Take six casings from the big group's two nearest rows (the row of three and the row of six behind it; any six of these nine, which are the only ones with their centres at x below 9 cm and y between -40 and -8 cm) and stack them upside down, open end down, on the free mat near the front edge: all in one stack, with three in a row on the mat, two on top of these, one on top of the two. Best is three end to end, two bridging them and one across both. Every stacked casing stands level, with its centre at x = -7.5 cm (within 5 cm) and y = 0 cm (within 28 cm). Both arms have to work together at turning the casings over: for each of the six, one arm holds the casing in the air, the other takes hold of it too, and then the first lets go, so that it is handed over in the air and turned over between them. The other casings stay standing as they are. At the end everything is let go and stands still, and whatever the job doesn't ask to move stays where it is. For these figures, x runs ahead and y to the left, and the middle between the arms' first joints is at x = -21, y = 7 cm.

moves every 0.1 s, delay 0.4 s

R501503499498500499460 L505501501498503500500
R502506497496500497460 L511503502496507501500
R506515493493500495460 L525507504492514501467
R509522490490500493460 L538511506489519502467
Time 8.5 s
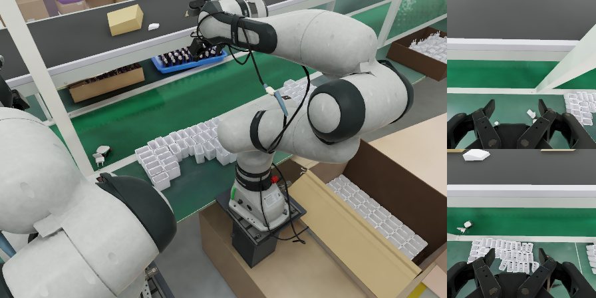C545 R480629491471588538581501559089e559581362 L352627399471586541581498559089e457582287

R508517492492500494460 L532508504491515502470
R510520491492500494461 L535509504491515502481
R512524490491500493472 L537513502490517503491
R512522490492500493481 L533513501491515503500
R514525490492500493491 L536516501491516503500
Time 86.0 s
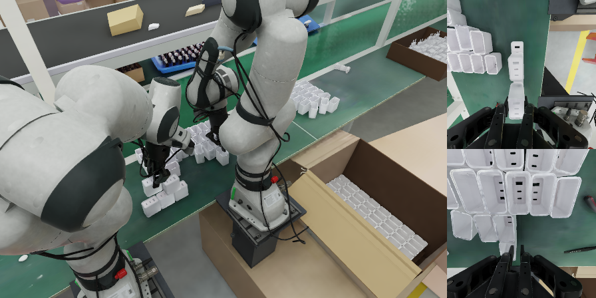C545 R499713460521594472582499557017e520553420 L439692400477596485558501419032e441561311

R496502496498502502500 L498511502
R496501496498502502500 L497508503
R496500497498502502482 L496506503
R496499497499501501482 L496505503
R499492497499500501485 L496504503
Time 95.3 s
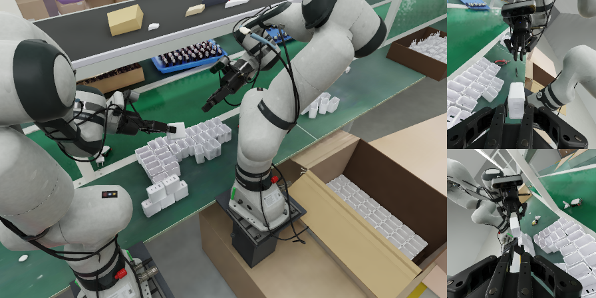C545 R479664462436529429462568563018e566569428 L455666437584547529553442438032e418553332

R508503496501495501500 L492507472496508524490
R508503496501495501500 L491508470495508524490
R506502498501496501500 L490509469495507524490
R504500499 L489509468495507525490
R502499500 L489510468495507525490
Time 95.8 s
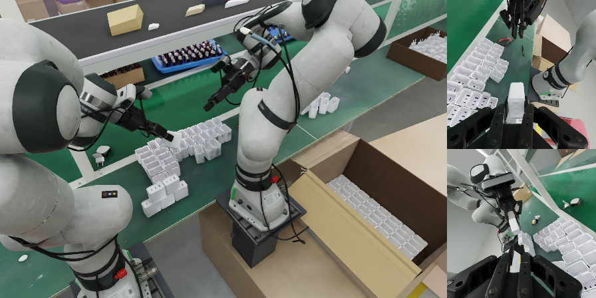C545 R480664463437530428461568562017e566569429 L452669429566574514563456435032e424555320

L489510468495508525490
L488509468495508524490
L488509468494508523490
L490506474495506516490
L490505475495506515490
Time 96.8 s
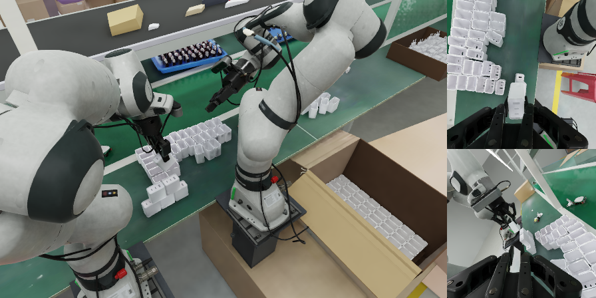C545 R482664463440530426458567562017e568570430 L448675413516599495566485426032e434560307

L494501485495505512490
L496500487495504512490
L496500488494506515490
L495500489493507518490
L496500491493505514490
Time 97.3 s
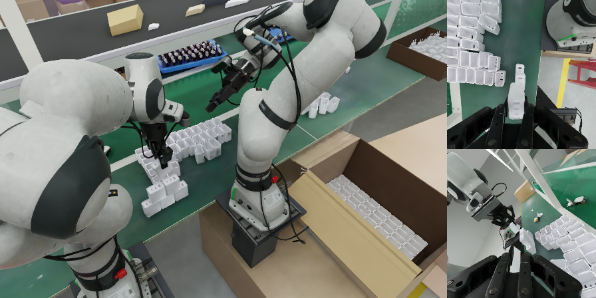C545 R482664463440530426458567562017e568570430 L446678408500600491564493423032e437561305

L498499493494503508490
L498499495495501503490
L497498495496501501490
L497498495496501501490
L497498494496501501490
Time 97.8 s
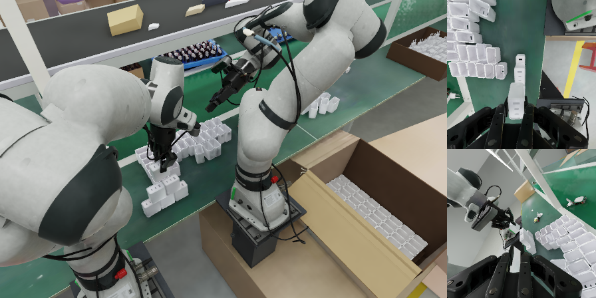C545 R482664463440530426458567562017e568570430 L446678406482598489560502420032e440562305

L498498496497501500490
L499499498
hold
hold
hold
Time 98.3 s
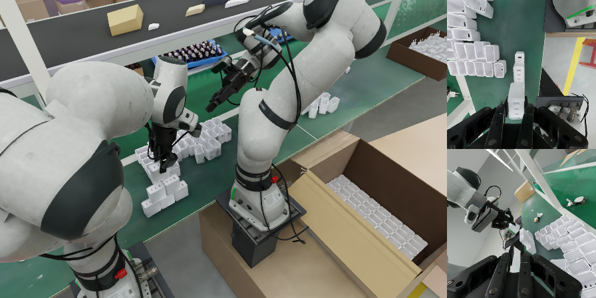C545 R482664463440530426458567562017e568570430 L445678405479597486559501419032e441562307

hold
hold
hold
hold
hold
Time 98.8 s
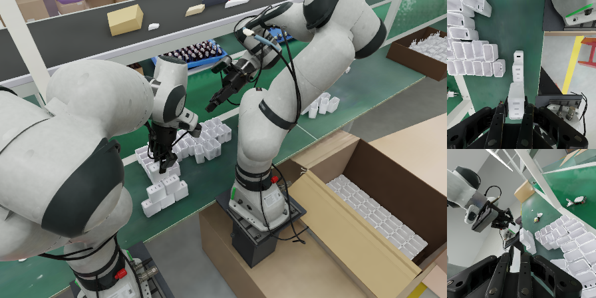C545 R482664463440530426458567561017e568570430 L445678405479597485559500419032e441562307

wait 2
L501504500499499500490
L503509501498499499490
L503517501
L503524502
L503526503
L502526504
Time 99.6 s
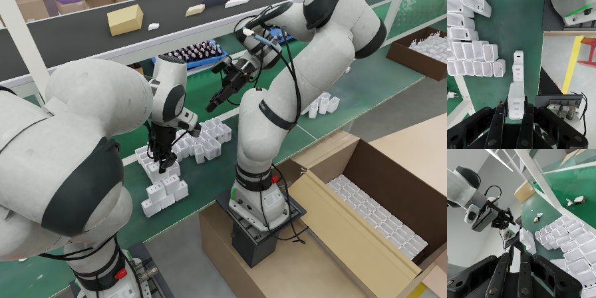C545 R482664463440530426458567561017e568570430 L445678405479597484558499419032e440561308

L501522503
L500518503
L500512503503498501490
L499509503503498501490
L499507503503499501490
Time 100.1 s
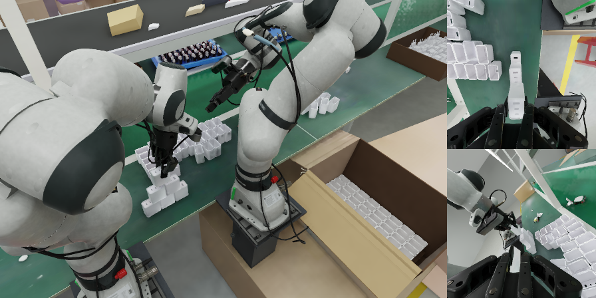C545 R482664463440530426458567561017e567570430 L446684404481596481558496419032e440559314

L498506503503499502490
L498506503503499502490
L498506503504499502490
L498505502503499501524
L498503501502499501524
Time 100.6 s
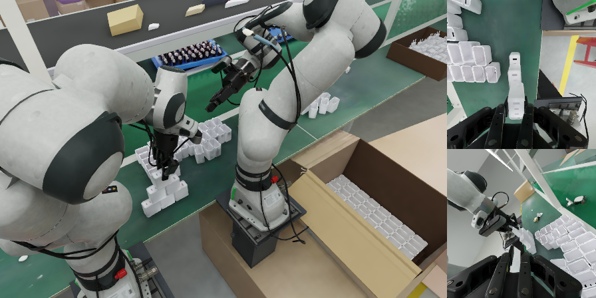C545 R482664463440530426458567562017e567570430 L446687404482596480558494419032e439559317

L499496501501499500524
L500490501501499500516
L500480501501500500506
L500470500
L501460498
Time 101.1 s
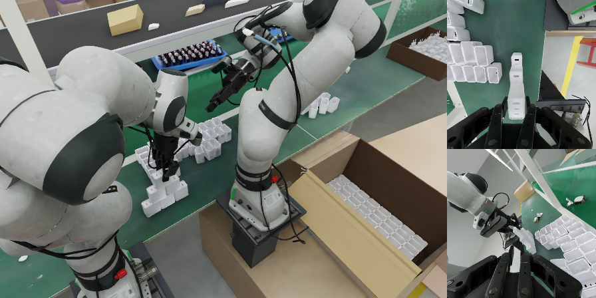C545 R482664463440530426458567562017e567570429 L446688405481597483559497419040e440559316

L502453497
L503453496
L503455495
L502464494498502499500
L502472494498502499500
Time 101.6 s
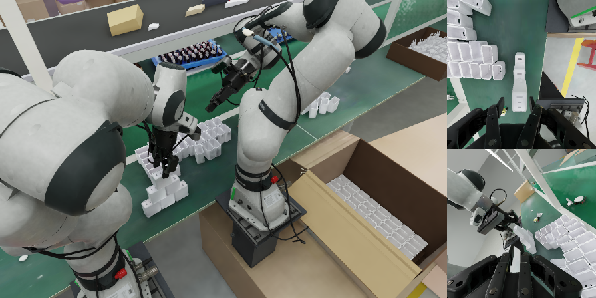C545 R482664463440530426458567561017e567570429 L445682406480597484560499420056e440560313

L502481494498503499500
L503487494497503499500
L503490493497503499500
L503491493497503499500
L503492494497503498500
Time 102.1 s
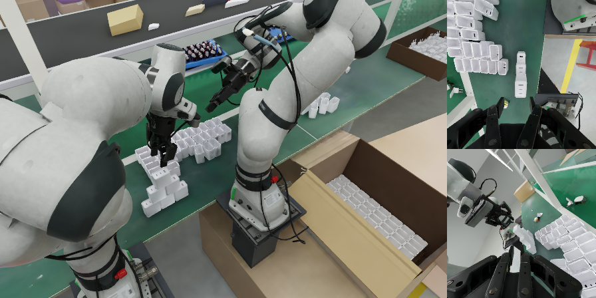C545 R482664463440530426458567561017e567570429 L445671407480597485561500421056e441562306

L503492494497503498500
L503492495498502499500
L502495497
L501497498
hold
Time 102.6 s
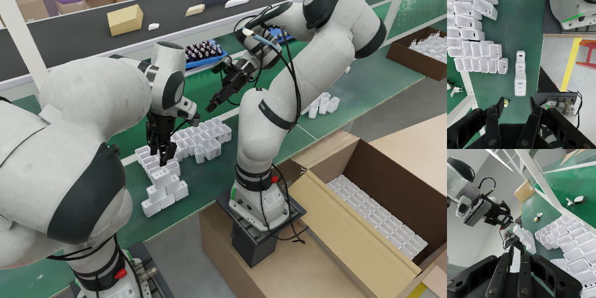C545 R482664463440530426458567561017e567570429 L445670406480597484560499420056e441563305

hold
hold
hold
hold
hold
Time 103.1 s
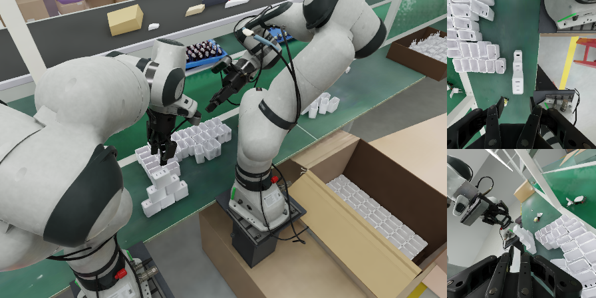C545 R482664463440530426458567561017e567570429 L446668405480597483559498419056e440563304

hold
hold
hold
hold
hold
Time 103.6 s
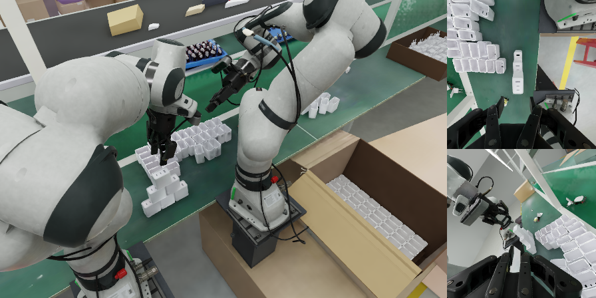C545 R482664463440530426458567561017e567570429 L446668405480597483559498419056e440563304

hold
hold
hold
hold
hold
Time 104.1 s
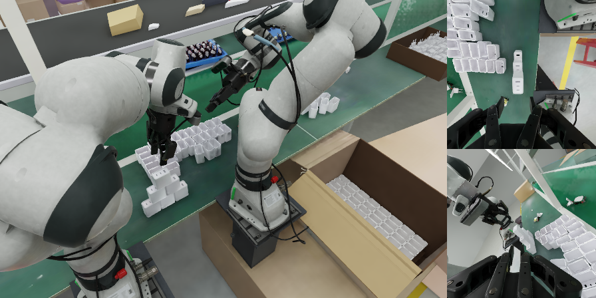C545 R482664463440530426458567562017e567570429 L446668405480597483559498419056e440563304

done
